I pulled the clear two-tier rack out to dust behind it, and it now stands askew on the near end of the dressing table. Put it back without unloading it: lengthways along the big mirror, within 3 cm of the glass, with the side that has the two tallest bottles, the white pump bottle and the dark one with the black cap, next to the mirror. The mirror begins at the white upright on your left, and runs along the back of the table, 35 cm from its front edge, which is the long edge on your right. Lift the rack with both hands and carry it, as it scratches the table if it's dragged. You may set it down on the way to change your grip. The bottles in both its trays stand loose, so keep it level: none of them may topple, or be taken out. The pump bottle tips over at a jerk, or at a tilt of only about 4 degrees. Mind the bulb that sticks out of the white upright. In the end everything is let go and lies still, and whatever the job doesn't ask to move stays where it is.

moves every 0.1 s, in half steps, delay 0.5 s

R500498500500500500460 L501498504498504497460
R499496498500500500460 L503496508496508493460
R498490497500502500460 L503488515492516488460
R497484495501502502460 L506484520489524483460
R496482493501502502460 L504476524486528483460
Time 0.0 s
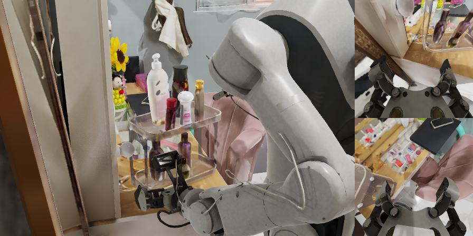C523 R537638622436559548560499580121e633635544 L486665507440527576579505561121e563602408

R494482492501502502468 L504474524485530481468
R493482490501502502484 L501468523484530484485
R494482492501502502495 L498466523481530486495
R494482492 L498462523479530487500
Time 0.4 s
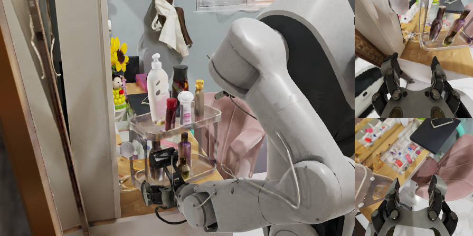C523 R537637621436560549560499580070e632635544 L487665509449535579584501554070e559601406

R493482490503502501500 L498458523481530489500
R493482490503504501500 L498456518479530490500
R492484488 L497454517477530491500
R492484488501502502500 L494446513476530492500
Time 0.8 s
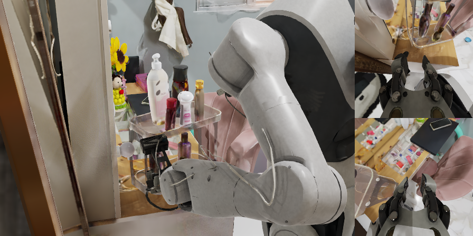C523 R536634620437559550561499579032e631635544 L490661512473551582593493535032e548601401

R492484488 L494444509475528495500
R491486487501504502500 L491436504473528499500
R491486487 L491432501471526500500
R492488484e499500503 L489426495471522503500
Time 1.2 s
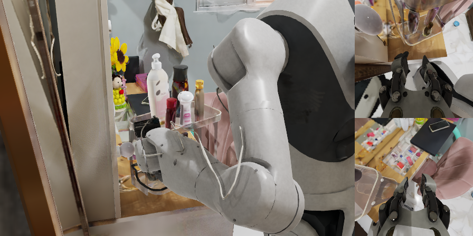C523 R535631618438558552563498578032e630635543 L491654515497566575598486517032e530602400

R494488487501502502500 L489424488472518505500
R496490493 L489438491480514506500e407404516
R494492492 L488440489483510507500e423388508
R494492492501502502500 L488438475478506507500
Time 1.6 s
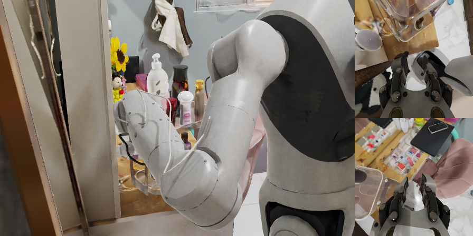C523 R534629616439558554565498576032e629635543 L491643515515579559598481501032e507599404

R494492492 L485430474478506510500
R496494493 L488448486486504507500e468384510
R497496492500502500500 L487448485487500509500e482372505
R497494492 L487442473481496511500
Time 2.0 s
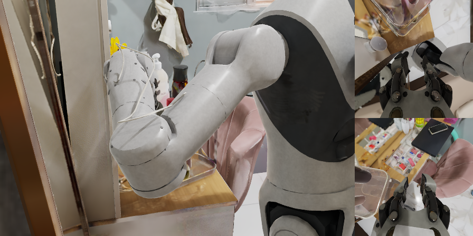C523 R533628614439557555565498576032e629635543 L490629513520588543598481493032e486585409

R495494489499502503500 L491434472480498513500
R496494493 L494452480487498509500e513398508
R494496492 L493446490488496511500e523374513
R496496491500502500500 L488436482481490515500
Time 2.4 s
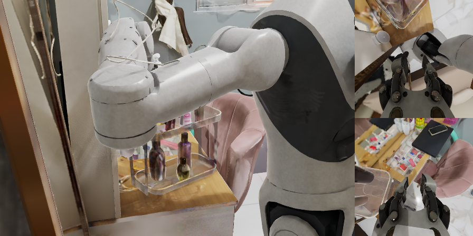C523 R532626612439557556566497575032e628635542 L488617509518594531598484492032e478564411

R495494489 L491426487481490515500
R496496493 L494452492488494511500e532420519
R494494492501502502500 L500456514490486514500e542402537
R494494487501504502500 L504448531489474519500
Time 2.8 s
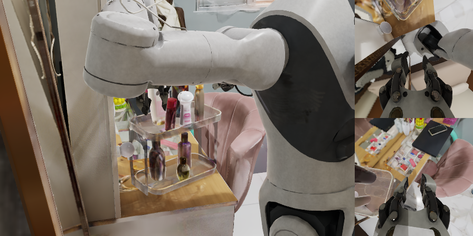C523 R531626611439556556567498574032e627635541 L488606504512597520599488495032e478544413

R492494488 L501462526492484517500
R495498489501502502500 L498488540502484513500
R495496489 L497502560507474514500e522448558
R494498487 L497504550505482511500e519456550
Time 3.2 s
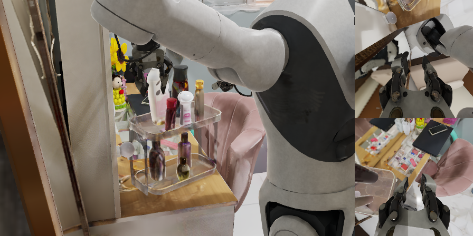C523 R531625609440556557568498574032e627635541 L487594502504600509600496503032e484524418

R495498489500502500500 L491514547507484510500
R495498489 L484524559515478512500
R494498487498502501500e488500479 L489522548512482511500
R495498489e489500476 L488530544511484509500
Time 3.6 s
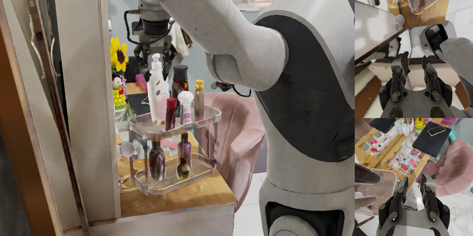C523 R529624607441555559569497572032e626635539 L488589510491599507598507520032e490510427

R493498486499502503500 L481538551515482512500
R494498487 L483540543513484508500
R495498489 L485540534510486508500
R497498492500502500500 L484538530510488508500
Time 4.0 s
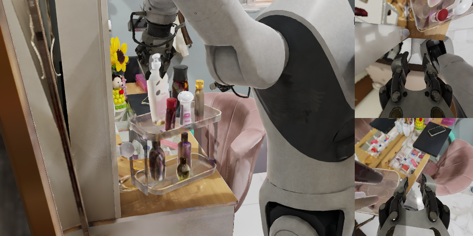C523 R528624605442555560570497571032e625635538 L485592522482597514593513535032e491504437

R497498492e489498481 L488536525509492506500
R496500493e490498478 L491530518508494504500
R496500493499502503500 L493524514505494504500
L496516508
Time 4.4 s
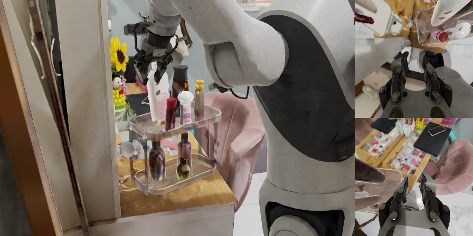C523 R527624603442555560571498571032e624635535 L481598532472594521587515548032e488504445

R499502496 L496512508503498501500e507492517
L494510509504496502500e511488517
L491510504502496503500
R499500498e492498484 L492512506502498503500
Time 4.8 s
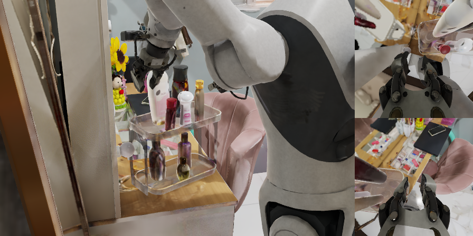C523 R527623602442554561572498570032e622635532 L478604537466591525583516554032e484506451

Re489498481 L493514504504496502500
R498502497 L493514504e511490519
L499508503e514488514
L494500499
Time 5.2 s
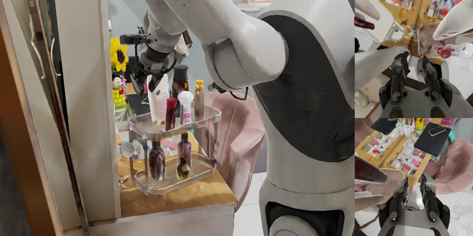C523 R527624601442554561572498570032e622635531 L477607539465590527581515556032e484506454

L496498501
hold
hold
hold
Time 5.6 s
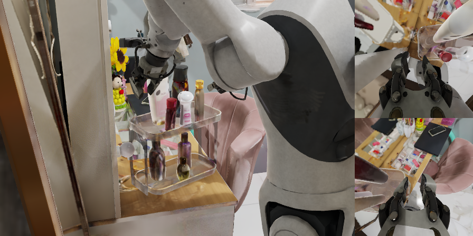C523 R526624601442554561572498570032e621635529 L477609540464589528580514558032e484506456

hold
hold
hold
R497502492502502499500 L497510507506500501500
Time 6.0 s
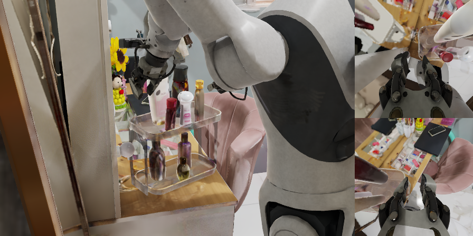C523 R526624601442554561572498569032e621635529 L476609540464589528580515558032e485506457

R493504486500506500500 L493522514511500502500
R484512472497506499500 L492548517516498502500
R482516466497508499500 L490566524518498502500e464538536
R482516466497506499500 L493566519514498500500e471536539
R487524470497504499500 L491566516510498501500
R492530474499506498500 L490568521513500501500
R495534474498506497500 L492570520510500501500
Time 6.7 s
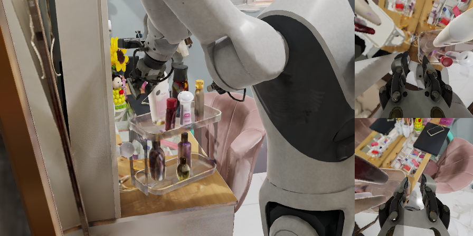C523 R526624600444554563574497567032e621634527 L474611543461585534580513559032e482508458

R495520482 L497548507
R498518489 L499538506502500499500
R500518493 L498534511
R502522492 L498538508502500499500
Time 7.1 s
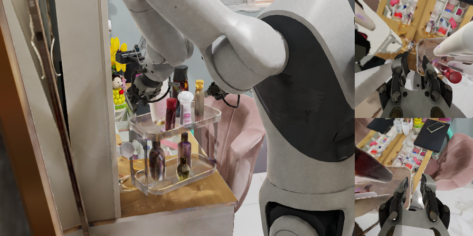C523 R523628594448555566577498563032e620634523 L471622549458579544579508561032e476515465

R503518493497500499500 L498530508
R501514494 L501526504e498514523
R501510497e507502510 L501520504502500499500e501510519
R501510497e508504512 L500518500
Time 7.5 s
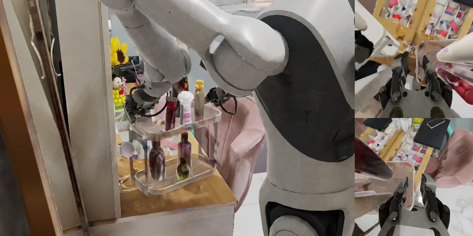C523 R522632592450555566579497562032e621633521 L469631551457577547578506562032e472523471

R501508497 L500520500
R501506497 L501518502
R501508497 L501518502
R501508497 L501512502
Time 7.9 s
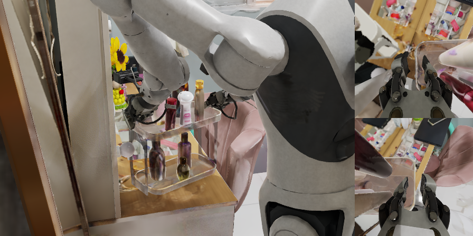C523 R522635590450556566579498562032e623633520 L469636553457576548579505562032e471526475

R500504500 L503508501
L503504501
L504504499
L504502499
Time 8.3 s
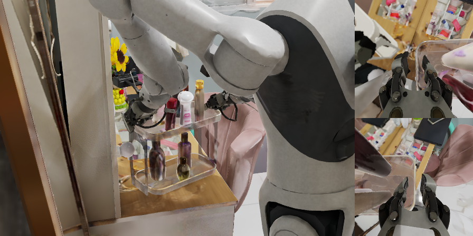C523 R523637590450556566579498562032e624633521 L468639553457576548578505562032e471528477

L504502499
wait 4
R500500500499502498468 L500500500501500502468
R500500500499502498468 L500500500501500502468
R499498498500500500481 L499502498498500501481
hold
hold
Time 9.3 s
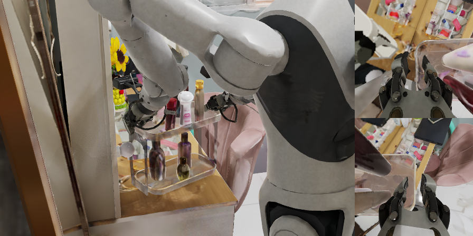C523 R523638590450556566579498562032e625633521 L468640554457577548578505562032e470529477

hold
hold
hold
R499498498 L500498500
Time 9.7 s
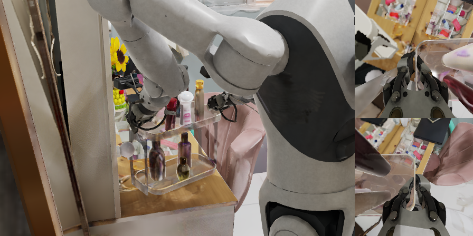C523 R523638590451557566579497561004e624633521 L468641554457576548578505562004e470529477

R500496500 L500496500
R500490500 L499490498
R500484500 L500486500
R498478501 L497478502
R496472505 L494472506
R494470506 L492470510
R496472508503502505497 L493474514507500503497
R497478507 L493480512
R497482507 L493484512
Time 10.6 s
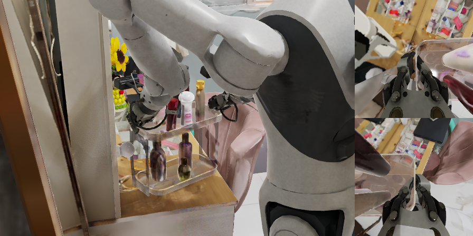C523 R523638589451559565579497562004e624633521 L469640552458578546578506562004e471528477

R497482507 L494484513
R496482508 L494484513
R496482508 L493484512
R497484507 L495486511
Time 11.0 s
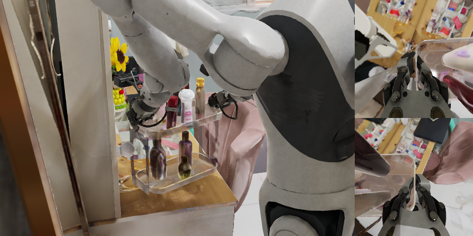C523 R523636589452559565579497562004e623633521 L469639552458578546578505562004e471526476

R498490504 L497492507
R499494503 L498496504
hold
hold
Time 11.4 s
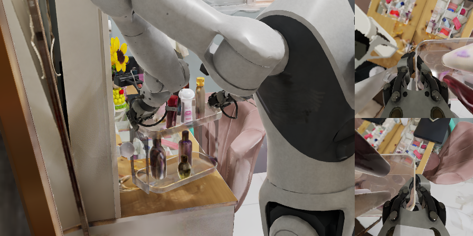C523 R523635589452559565579497561004e622633521 L469638552458578547578505562004e471526475

hold
hold
hold
R499500503500498500497
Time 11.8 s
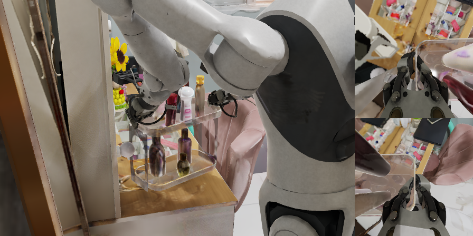C523 R523634590451558565579498561004e622633521 L469636553457577548578505562004e471526475

R496500505 L502500499500498500497
R495500511502494499497 L503500498500494500497
R493502514500490500497 L506502494499492498497
R491504518500488500497 L510504493499488498497
R490502524502488499497 L511502495500486500497
R486502529502486499497 L511504495500486500497e507502524
R482504531501482497497 L513504494499484498497e511498531
R476504536501478497497 L514502493497480499497
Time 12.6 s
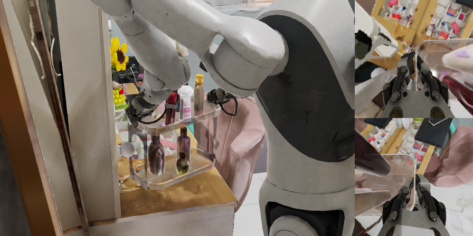C523 R522633591448557564577498564004e622633523 L468636553455576547576505564004e471526476

R473502539502478499497 L514500493500478500497
R467504541501476497497 L517502493500476500497
R460506541501472497497 L516502492500474500497e522496548
R454504543501470497497 L516502494500472500497e531488554
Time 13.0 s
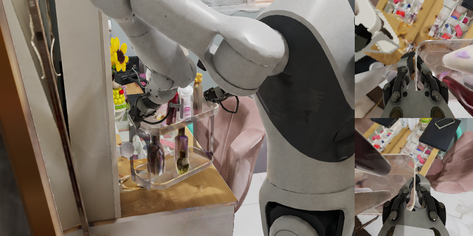C523 R519633595442557558570498572003e621635528 L469636552451576542569505572004e471528478

R447504540500470500497 L511498495501472502497
R442500536500470500497 L507498496501470502497
R440504533499470498497 L507500496500470500497
R435504529499470498497 L504500495500470500497
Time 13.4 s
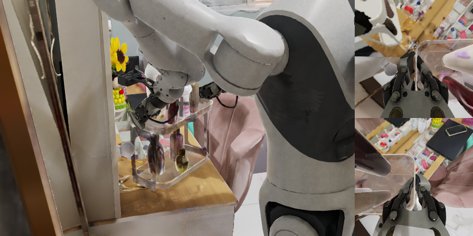C523 R512633601432557547556498583003e618635539 L472636550444577532555505584004e472529483

R431502527500470500497 L501500494501470502497
R459502518499484498497 L502500499501484502497e520494523
R458502513499484498497 L500500500500484500497e519492521
R441504509499476498497 L497500492500476500497
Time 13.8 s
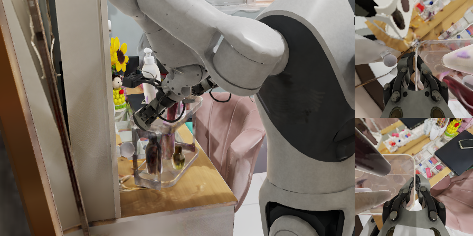C523 R502633607424557531536498593003e611634552 L473636548439577518535506594004e477529491

R452500508500482500497 L495498496499482503497
R452498508500482500497 L493498497499482503497
R439504502499476498497 L494502492500476500497
R452502503497482499497 L493502497500482500497e522490519
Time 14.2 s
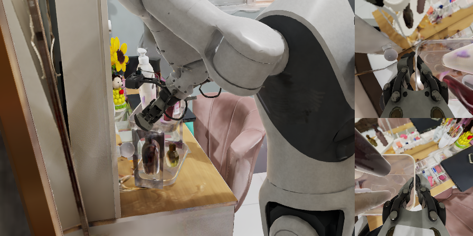C523 R491633610420557517519498598004e603630562 L474636547436577508518505598004e480529497

R455498504497484499497 L493500500501484502497e526488521
R444500499497480499497 L492498496499480503497
R436496497497478499497 L487498494499478503497
R441496499497480499497 L486498497499480503497
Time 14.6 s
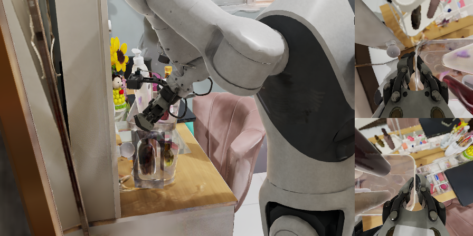C523 R481634610418557505504497600004e596625569 L473636545436577498503505600004e483529500

R450498497497484499497 L489500498498482501497
R459498496499486498497 L491500497498486501497
R476498497499492498497 L493502497498492501497e513496508
R482500498497494499497 L493504497498492501497e512498511
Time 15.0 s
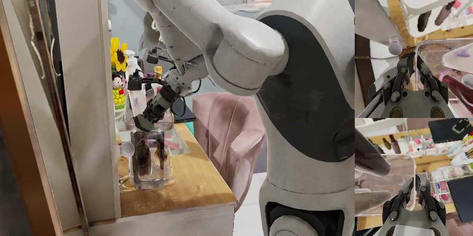C523 R470634610418557493490497599004e587617576 L473636545437577489489505599003e487528503

R480504499498492501497 L493504497500492500497
R486502500e490470517 L492502498
R492506498e496478515 L495508496498496501497
R494512499497498499497 L496512498
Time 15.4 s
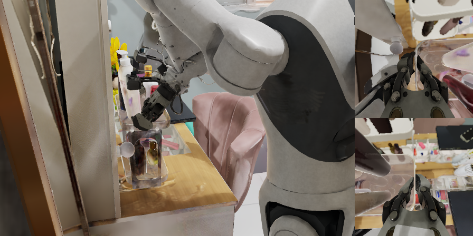C523 R461634610420558485479497598004e578606581 L471636545438577482478505597004e488529505

R496508501 L496510498499496503497
R498506501 L496510498
R500508500 L495512496
R502512499 L495514496
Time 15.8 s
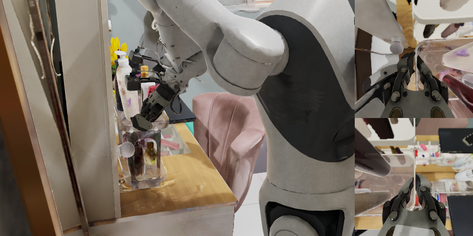C523 R458634609420557482475496597004e575601583 L471637545439577480475505597003e489529506

R502510499 L495512496
R502508499 L497510495
R502508499 L497508495
R502506499e502492511 L498506497
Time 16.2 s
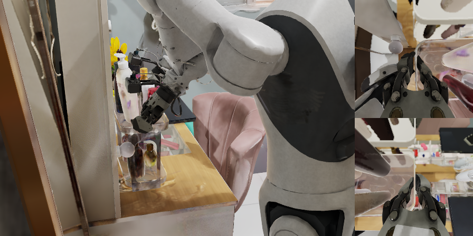C523 R457636609420558481474497597004e575599584 L471639545439577479473505596003e489530507

R502506499e505492511 L498506497
R504506499 L498506497
R504506499 L498506497
R504506499 L498506497
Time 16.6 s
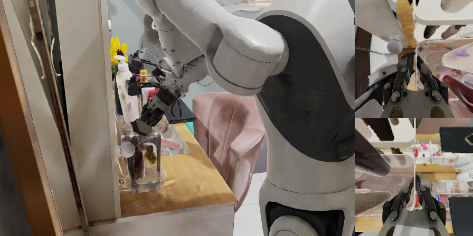C523 R457638609420557481474497597004e575599584 L470640545439576479473505596003e489532508

R504506499 L498506497
R504506499 L498506497
R504506499 L498506497
R504506499 L498506497
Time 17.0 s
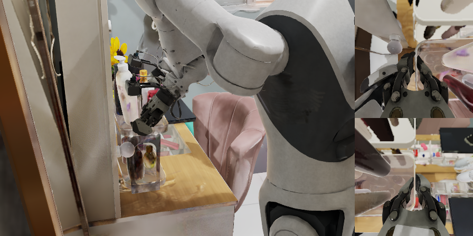C523 R457638609420557481474496597004e575598585 L470640545439576479473505596003e489532508

R504506499 L498506497
R504506499497500499528 L498506497499500498529
R504506499497500499528 L498506497499500498529
R507514503498500497522 L501508494499498498522
R511522505498500494505 L504508492498500497505
R507514503 L503506493
R503506501 L502504496
R503504501
R503504501
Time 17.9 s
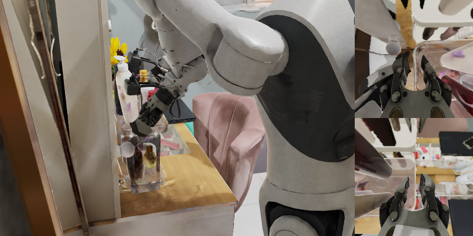C523 R456636609419555480474496596028e575598585 L469640546438576480473504596029e489532508

hold
R505490504 L502490499
R509478506 L502480499
R518452517 L503458501501498497500
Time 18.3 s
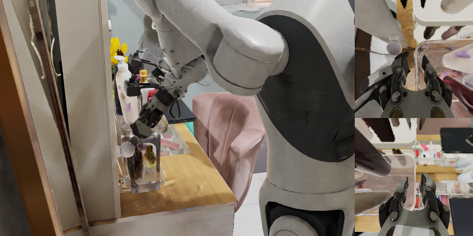C523 R457638609420557480474497596031e575598585 L470641545439576479473505596031e489532507

R529438526 L504442499502498496500
R537434540 L506434501506500494500
R540442545 L508434497504500492500
R534460540 L506450498504500492500
R524470532e522486526 L506464501504500495500
R511486517e515488519 L504482499
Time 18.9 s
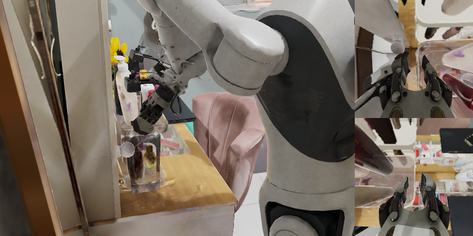C523 R460632611421558479473498596031e577598587 L471636544441578478473506596031e489528505

R506496513 L501492502
hold
hold
hold
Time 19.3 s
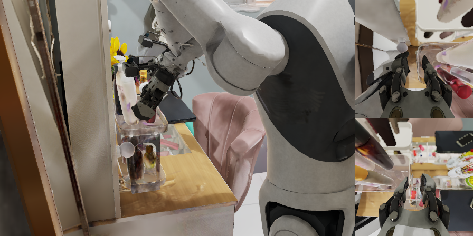C523 R467622617420557479473498596031e581598590 L472626543445581479473506596031e488521499

hold
hold
hold
hold
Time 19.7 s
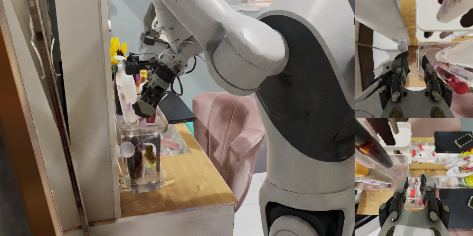C523 R468621619421557479473498596031e583597592 L472624543445581480473506596031e488519497

hold
hold
hold
hold
